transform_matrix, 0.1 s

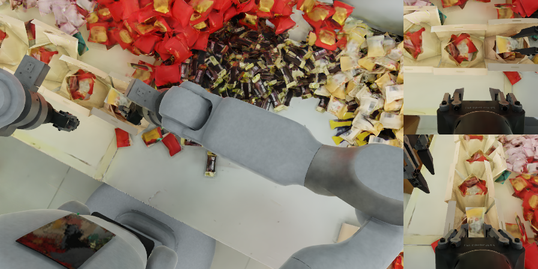R 320 156 78, -1 62 -78, 100 2 0, 28. L 221 242 114, 10 1 -99, 1 -100 0, 53. Camera 211 -116 960, 14 7 -99, 44 -90 0
right matrix: -0.017 1.000 -0.012 0.320 0.783 0.020 0.622 0.156 0.622 0.001 -0.783 0.078; gripper: 0.028
left matrix: 0.995 0.014 0.101 0.221 0.014 -1.000 0.006 0.242 0.101 -0.005 -0.995 0.114; gripper: 0.053

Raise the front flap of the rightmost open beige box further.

right matrix: -0.019 1.000 -0.012 0.322 0.785 0.023 0.619 0.153 0.619 0.002 -0.786 0.060; gripper: 0.019
left matrix: 0.995 0.015 0.100 0.222 0.014 -1.000 0.007 0.242 0.100 -0.005 -0.995 0.114; gripper: 0.052
